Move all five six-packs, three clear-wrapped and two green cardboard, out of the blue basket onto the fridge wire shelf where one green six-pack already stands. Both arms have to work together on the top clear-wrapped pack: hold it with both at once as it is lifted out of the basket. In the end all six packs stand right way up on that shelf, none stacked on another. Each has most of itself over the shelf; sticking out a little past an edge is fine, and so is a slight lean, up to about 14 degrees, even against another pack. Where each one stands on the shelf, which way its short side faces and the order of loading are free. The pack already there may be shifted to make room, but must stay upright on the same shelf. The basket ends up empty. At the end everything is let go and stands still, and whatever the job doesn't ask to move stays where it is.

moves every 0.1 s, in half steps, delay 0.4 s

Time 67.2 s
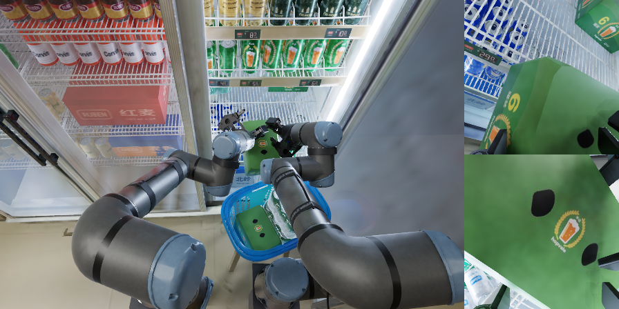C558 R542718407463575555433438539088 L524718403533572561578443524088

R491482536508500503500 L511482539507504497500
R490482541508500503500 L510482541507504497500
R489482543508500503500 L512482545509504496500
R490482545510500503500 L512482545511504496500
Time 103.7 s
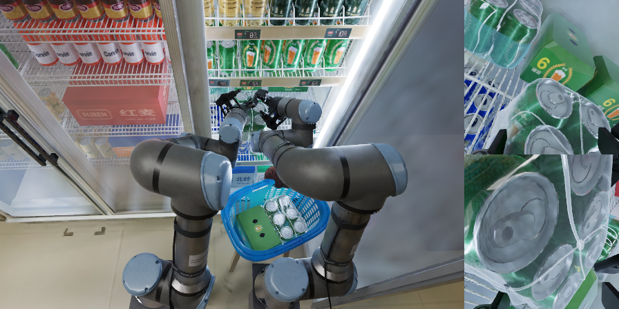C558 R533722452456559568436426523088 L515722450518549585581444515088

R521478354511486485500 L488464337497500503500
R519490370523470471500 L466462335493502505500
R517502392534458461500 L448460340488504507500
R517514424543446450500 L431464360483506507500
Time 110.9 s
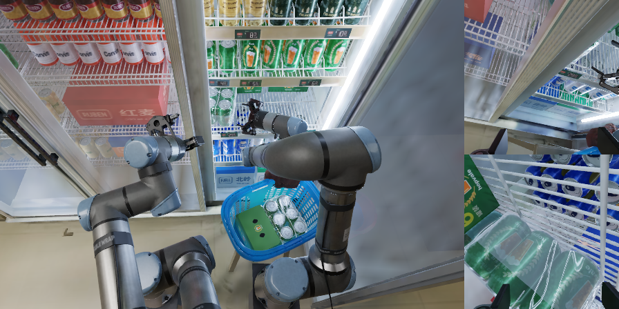C558 R511733445436547561477564427088 L466699377522579558590462518087

R586500349464526519500 L569546479486500497500
R590514360450540527500 L599568467479502496460
R591526373437550532500 L620584460474502493460
R590534386433556536500 L635592454469502493460
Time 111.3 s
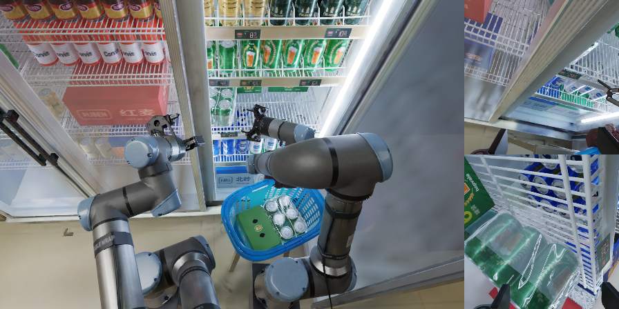C558 R516731434436547561477563426088 L466699377522579558590462518087

R588540398430562535500 L642596451469502493490
R586542403431564537500 L646600450467502494465
R586542407430568535500 L648600449467502494479
R586544407432570534500 L650602448467502492492
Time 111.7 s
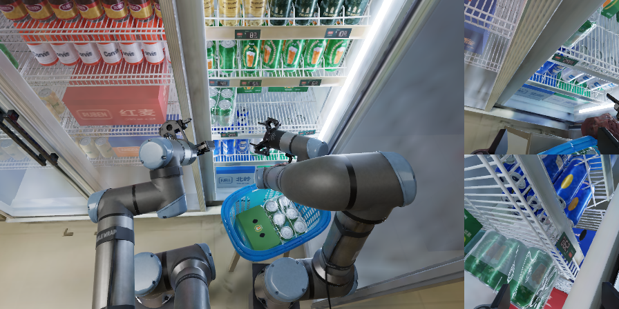C558 R526732417440552560461547421088 L477706374523582552590461521081

R586544409432572534500 L650602448467502492493
R588544408434574533500 L651602448468502491500
R588544408435574533500 L652600449468500491500
R587544407437576532500 L652600449469500493500
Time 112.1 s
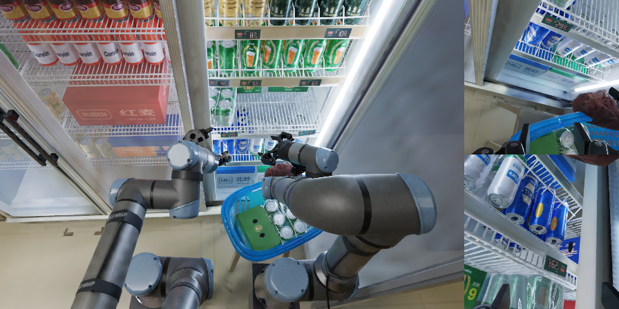C558 R537736405447561559436516425088 L494717369527587541589461525044

R587544407439578531500 L652600449467500494500
R587544407440580528500 L651600448467500492500
R587546407442582528500 L653602447467500492500
R589550406445584524500 L655606446467500492500
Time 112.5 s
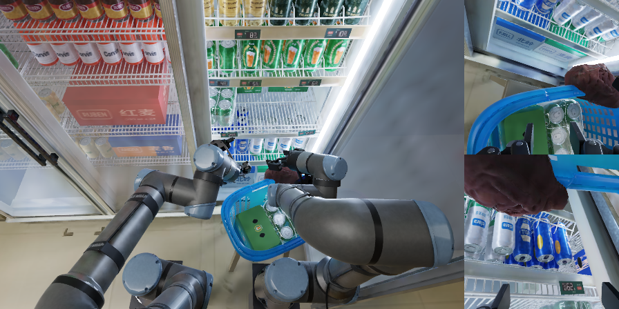C558 R547741394455570555416487447088 L512729363530591528587462530040

R588554404445586524500 L655612446467500492500
R584576410450582520500 L646630450469500493500
R578598415455576518500 L636650452471500492500
R558632436467558513500 L602672463478500494500
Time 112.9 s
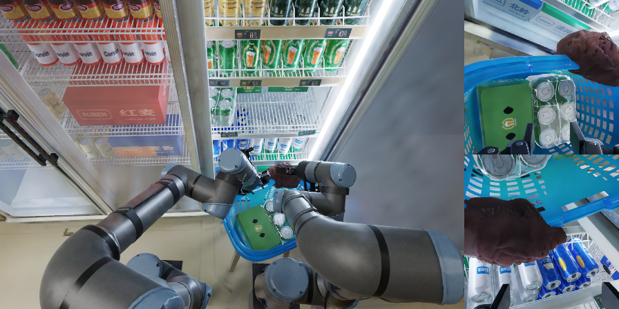C558 R558746383463578550407467483088 L530741357533593516586463535040

R542660455478540509500 L571688473485500495500
R526666472487524505500 L542684481490500497500
R515664483493514503500 L521674487
R506640489496508500500 L508648488
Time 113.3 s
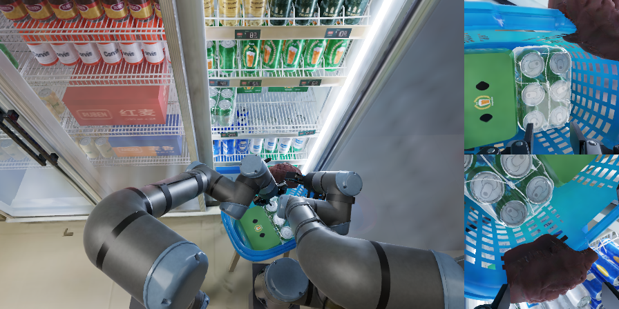C558 R567753374471585545410460518088 L546753352536593505585465539040

R503618492 L501622491
R502580495 L499584492
R500552496 L498554494
R501528497 L498532494
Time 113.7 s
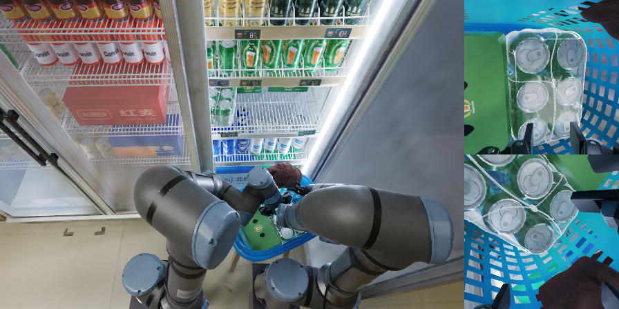C558 R572774369475587541416459536088 L555777350538592500584466541040

R499516498 L499518496
R499508498 L499510496
R499506498 L499506496
L499504496
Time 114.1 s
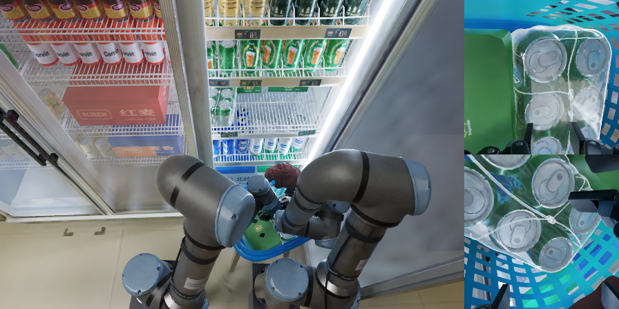C558 R572785368476588541417459537088 L555788349538592499584466541040

L500502496
hold
hold
hold
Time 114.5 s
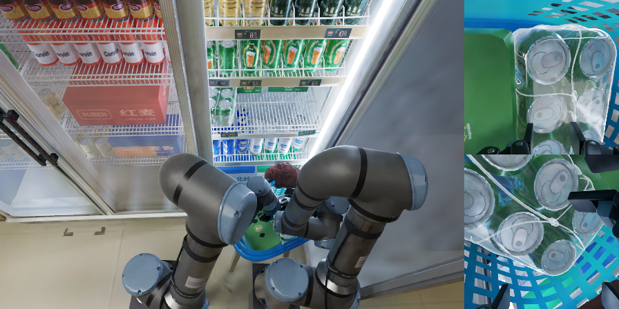C558 R572786368476588541417459537088 L555789349538592499584466541040

hold
hold
hold
L499508503
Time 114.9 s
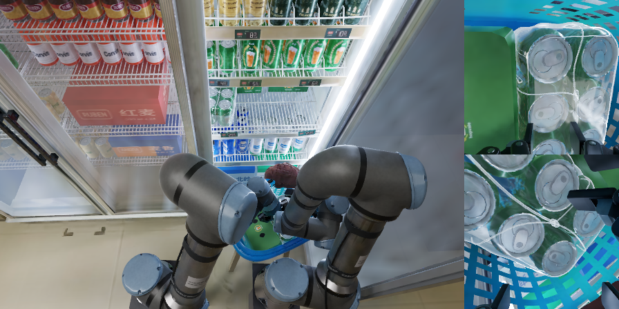C558 R572786368476588541417460538088 L555790348538593499584466541040

L499518503
L497524503
L497528503
L497526503
L499524503
L496520500
L491514499
L488510496
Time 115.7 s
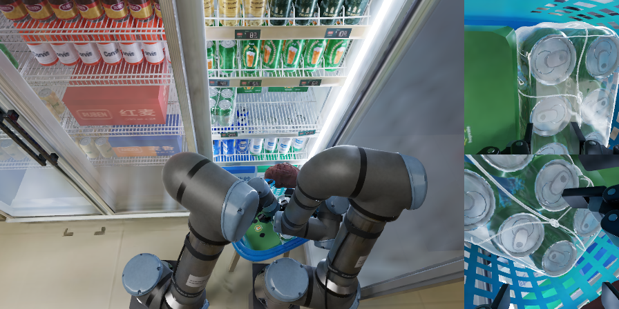C558 R572786368476588541417460538088 L555791348538593499584466541040

L485506495
L487504494
L490502497
L493502499
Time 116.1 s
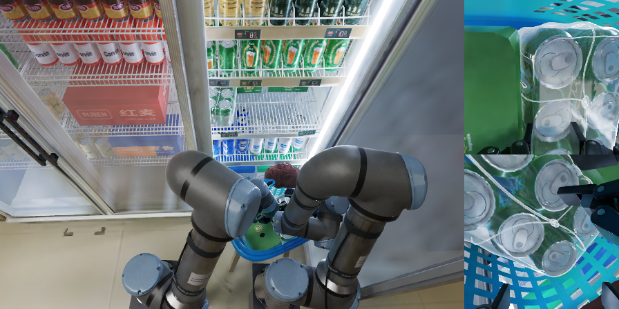C558 R572786368476588541417460538088 L554794348538593499584466541040

L493502499
L493502499
L493502499
L495504498
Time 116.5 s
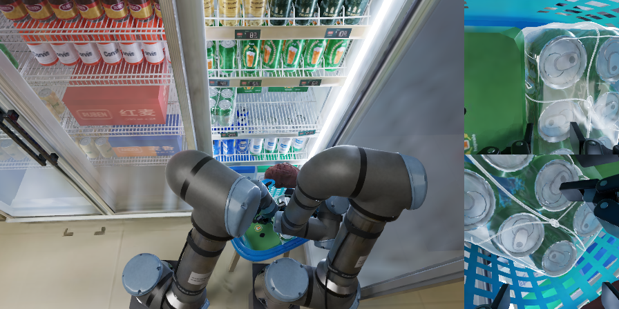C558 R572786368476588541417460538088 L554794348538592499584465541039

L496504500
R501510502499502498500 L498504501
R501518502500506496500 L501502502
R501530504501508493500 L503502503500500500500
R501536502503510490500 L505502502
R501542502503510490500 L506502504502500499500
R503544501503510490500 L506502504
R503544501503508490500 L505502502503500497500
R502544499503506490500 L503502503
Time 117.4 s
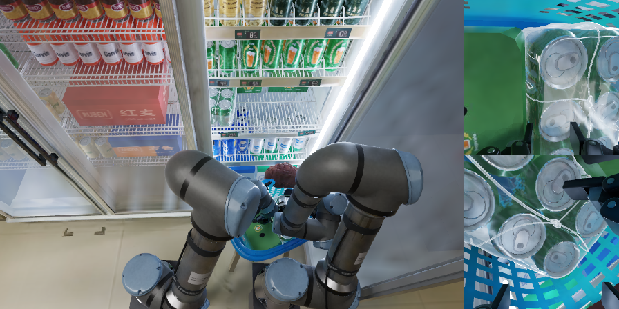C558 R572788368478588541417461539088 L553794348538592499584466541040

R500542500501504493500 L503502503
R500540500502504495500 L503502501500500496500
R500536500 L500504500
R500534500 L498504501
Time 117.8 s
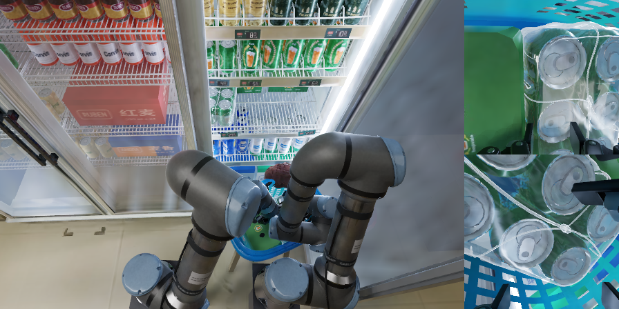C558 R572793368482589543417463541088 L554795348538592499584465541040

R497526499500500500500 L498506501500500500500
R497522499497498503500 L501506502499500503500
R495512498497494508500 L503504501498500505500
R493506499494492511500 L503504503497502508500
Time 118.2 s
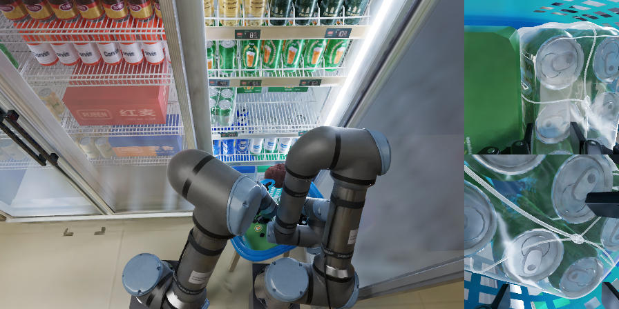C558 R572798368486589544417465543088 L554795348540592500584463541040

R495502498496494510500 L503502501497502508500
R496498500497496508500 L503502501499502507500
R500500500500500500500 L500500500500500500500
R500500500500500500500
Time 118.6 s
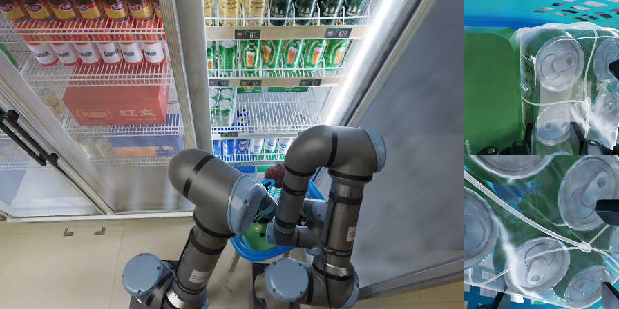C558 R572801368484589543417465542088 L555795349540591500584463541040

L497490499
L495488498
L495490498
L496490500
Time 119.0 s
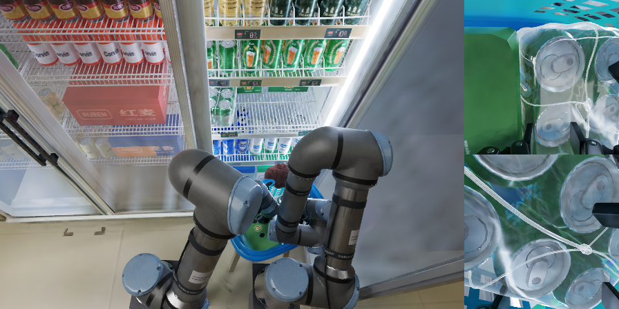C558 R572801368481589542417463541088 L555796349539592499584465541040

L497492499
L500494500
L500496500
hold
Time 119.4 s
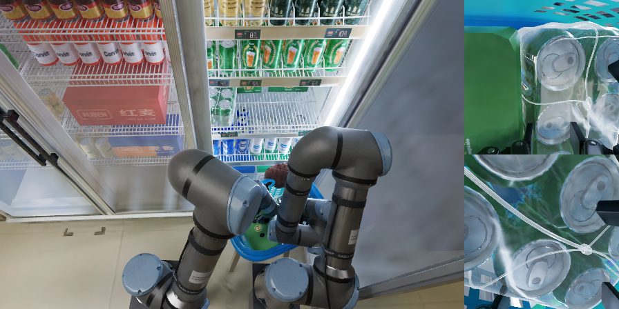C558 R572801368481589542417463541088 L554795348539592499584464541040

hold
hold
hold
hold
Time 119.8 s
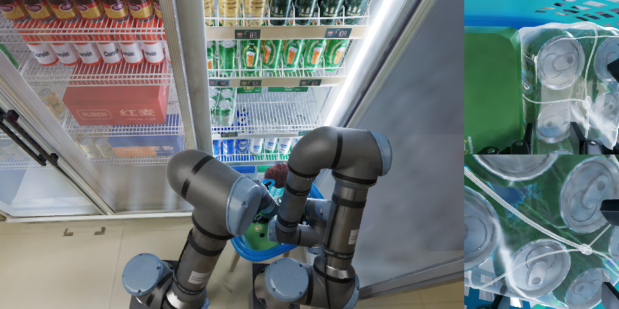C558 R572801368481589542417463541088 L554795348539592499584464541040

hold
L497502499
L495504498
L491504495
L486504493
L484504492
L482502492
L484502492
